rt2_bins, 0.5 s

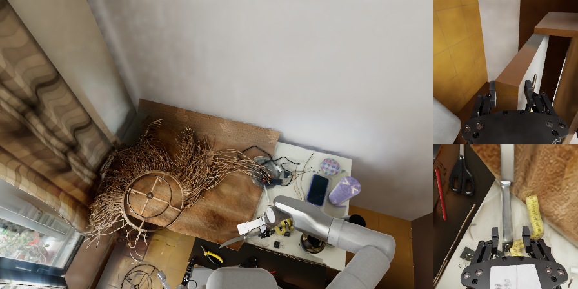R 324 -129 47, -5 20 -98, 96 29 1, 33. L 215 181 -146, 87 -26 -41, 40 -12 91, 39. Camera 53 44 1311, 49 1 -87, 0 -100 -1

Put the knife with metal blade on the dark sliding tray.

0 126 132 104 128 128 128 136 128 128 128 128 128 128 255
